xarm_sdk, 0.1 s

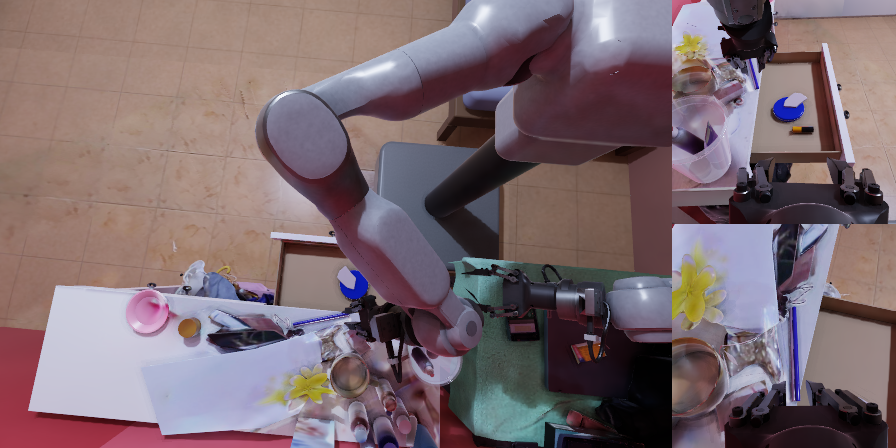R 450 -407 91, 13 -47 -87, -96 -29 1, 25. L 359 -156 157, -1 -72 -69, -100 2 0, 61. Camera 359 -438 879, -16 -1 -99, -9 100 0
right.set_servo_cartesian([450.0, -407.1, 91.4, 179.2, -29.1, -72.9])
right.set_gripper_position(234)
left.set_servo_cartesian([358.5, -155.5, 156.7, 179.8, -46.0, -90.8])
left.set_gripper_position(580)

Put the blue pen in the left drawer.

right.set_servo_cartesian([453.4, -426.1, 77.8, 179.8, -23.8, -74.4])
right.set_gripper_position(232)
left.set_servo_cartesian([358.7, -155.4, 156.6, 179.8, -46.1, -90.9])
left.set_gripper_position(589)
